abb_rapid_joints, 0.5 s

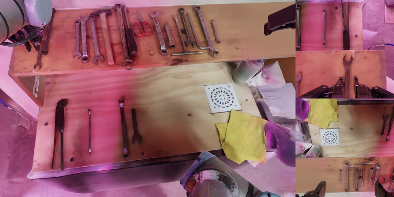R joints 44 -126 111 -94 -69 -40, 375 -372 583, 48 1 -87, 2 100 3, 88. L joints 74 -75 96 -110 -90 -13, 589 278 341, 0 0 -100, 4 100 0, 21. Camera 71 1 902, 45 -13 -88, -14 -99 7
T_ROB_R: MoveAbsJ [43.9,-126.4,110.5,-94.1,-69.3,-40.2], vmax, fine, tool0;
T_ROB_R: g_MoveTo 87.6;
T_ROB_L: MoveAbsJ [73.8,-75.4,95.7,-110.0,-89.8,-13.3], vmax, fine, tool0;
T_ROB_L: g_MoveTo 20.7;

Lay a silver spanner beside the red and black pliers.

T_ROB_L: MoveAbsJ [73.8,-73.1,99.8,-116.3,-89.8,-13.3], vmax, fine, tool0;
T_ROB_L: g_MoveTo 20.9;
